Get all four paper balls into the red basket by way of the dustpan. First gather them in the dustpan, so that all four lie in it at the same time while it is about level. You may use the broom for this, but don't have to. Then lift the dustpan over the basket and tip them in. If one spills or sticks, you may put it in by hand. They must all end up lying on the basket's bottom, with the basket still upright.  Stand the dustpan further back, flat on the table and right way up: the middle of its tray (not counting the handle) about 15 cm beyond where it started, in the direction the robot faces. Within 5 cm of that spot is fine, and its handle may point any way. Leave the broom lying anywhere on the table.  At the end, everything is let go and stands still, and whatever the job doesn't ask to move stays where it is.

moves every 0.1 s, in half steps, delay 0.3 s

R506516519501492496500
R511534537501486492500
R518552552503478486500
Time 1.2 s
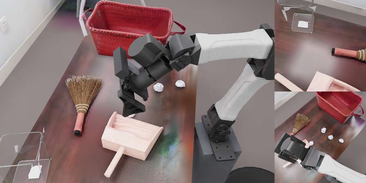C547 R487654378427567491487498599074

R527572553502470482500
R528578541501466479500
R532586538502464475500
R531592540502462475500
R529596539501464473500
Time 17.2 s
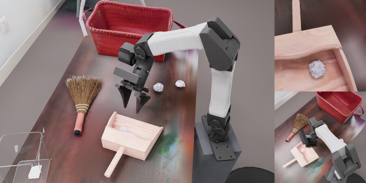C547 R494689404463570439416504554050

R553490568515534494500
R547492560514530496500
R551492563515532494500
R556494567513536494500
R550494559513532494500
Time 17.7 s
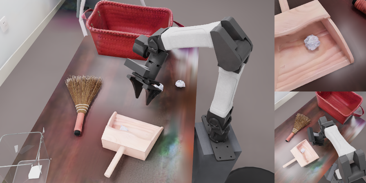C547 R504689415456575450430506571050

R551494561513532494500
R554494564513534494500
R550494559513532494500
R554496560513532492500
R556496561511534491500
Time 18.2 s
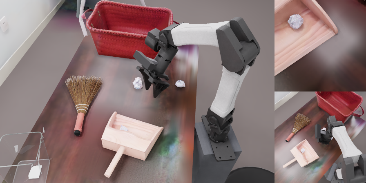C547 R512689426451579463447506584050

R553496558511530491500
R548496552511528493500
R542496546511524493500
R540496545508524494500
R535496539508520494500
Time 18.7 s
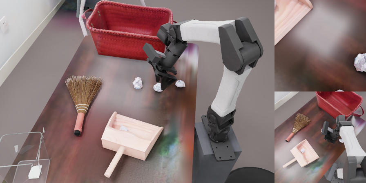C547 R521691437450583476465506594050

R527496532508516496500
R522496528508514496500
R519498525506512496500
R519500525506512496500
R520500528506512496500
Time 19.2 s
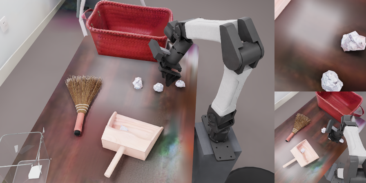C547 R527691442450585484477505597050

R520502528506512496500
R519502525505510497500
R514500521505508497500
R511500516503506497500
R510498514503504497500
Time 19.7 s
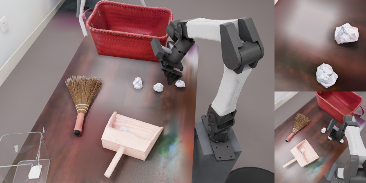C547 R529692445451586487483504598050

R508498515504504499500
R508496515504504499500
R508494515504504499500
R506496513
R503494509
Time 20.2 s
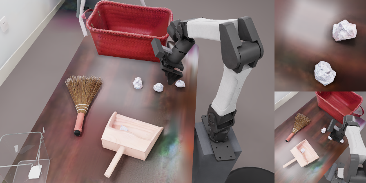C547 R530692446452587488484505599050

R499494508
R498494506
R498494506
R498494506
R499496504
